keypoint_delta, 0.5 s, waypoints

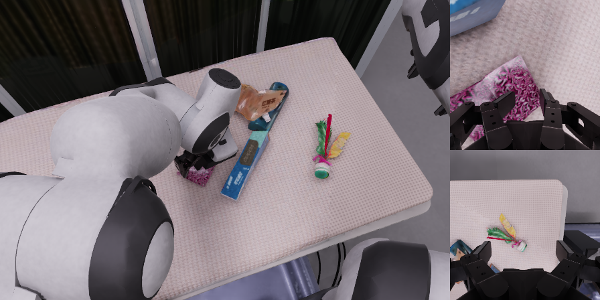R 393 563 398, 0 100 0, 34 0 -94, 85. L -91 869 366, -28 94 -20, -77 -34 -54, 36. Camera 893, 0 90 44, 100 0 0

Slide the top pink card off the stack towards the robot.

R500500500498500504501500496 L465498416504502503497498499
